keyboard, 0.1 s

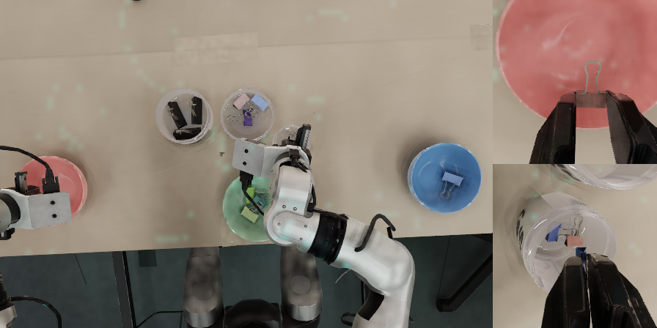R 72 644 19, 7 93 35, 17 -36 92, 3. L -369 634 -71, -8 99 6, 1 6 -100, 17. Camera 722, -1 100 -2, 100 1 0

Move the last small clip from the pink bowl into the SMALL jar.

R> x3 L> x17
